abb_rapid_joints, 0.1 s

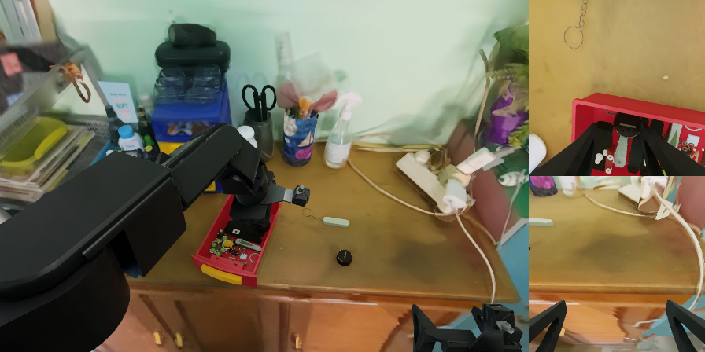R joints 3 5 -2 -113 -6 -1 43, 437 -240 14, 92 -2 -39, -2 -100 0, 99. L joints 82 -8 -91 32 35 -68 -27, 617 77 40, 14 -21 -97, -97 18 -18, 43. Camera 240 63 550, 69 2 -72, 2 -100 -1
T_ROB_R: MoveAbsJ [2.8,5.5,-2.5,-112.7,-5.8,-1.0,42.9], vmax, fine, tool0;
T_ROB_R: g_MoveTo 99.1;
T_ROB_L: MoveAbsJ [82.2,-8.3,-91.0,32.2,34.7,-67.7,-27.2], vmax, fine, tool0;
T_ROB_L: g_MoveTo 42.9;

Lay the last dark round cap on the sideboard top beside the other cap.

T_ROB_L: MoveAbsJ [82.4,-8.4,-90.8,32.2,37.3,-68.7,-30.9], vmax, fine, tool0;
T_ROB_L: g_MoveTo 43.6;
